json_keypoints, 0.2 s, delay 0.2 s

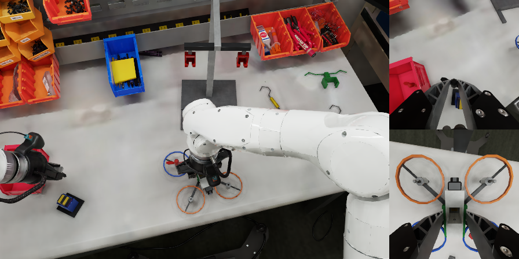R 400 -3 48, 0 0 -100, -15 99 0, 39. L 465 384 117, 28 -26 -92, -52 -85 8, 14. Camera 85 87 916, 46 -10 -88, -22 -98 0
{"right": {"points": [400.2, -4.0, 167.9, 404.4, -32.6, 47.7, 395.9, 25.6, 48.0]}, "left": {"points": [431.3, 415.4, 228.2, 455.9, 369.4, 118.8, 473.7, 398.2, 115.9]}}

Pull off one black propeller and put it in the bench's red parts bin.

{"right": {"points": [400.1, -1.5, 168.8, 402.9, -10.3, 48.7, 396.8, 8.8, 48.9]}, "left": {"points": [451.1, 457.1, 237.3, 477.4, 427.7, 123.5, 485.7, 445.8, 122.5]}}
